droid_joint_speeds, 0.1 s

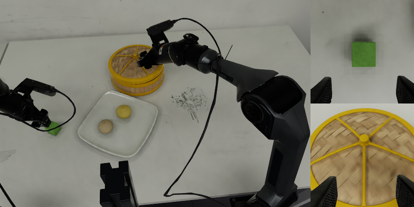R joints 27 110 -88 0 23 0, 482 -35 177, 66 37 -66, 48 -87 -1, 51. L joints 11 88 -57 -12 54 46, 309 327 106, 21 -12 -97, -46 -89 1, 59. Camera -114 4 721, 59 -6 -81, -10 -99 0

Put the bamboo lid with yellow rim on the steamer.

done
